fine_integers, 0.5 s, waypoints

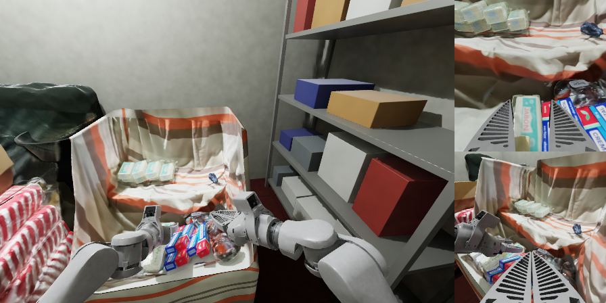R 478 72 103, 62 66 -42, 73 -69 0, 0. L 563 276 -48, 77 6 -64, 7 -100 0, 73. Base. Camera 37 27 566, 89 0 -46, 0 -100 0
47776,7226,10281,-21489,-9252,-13706,0,56328,27625,-4808,-28169,-1045,-13177,7282,0,0,0

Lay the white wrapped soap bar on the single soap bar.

47800,7180,10257,-21553,-9237,-13722,0,56565,28490,-4925,-28056,-1186,-12998,7246,-19,4,7
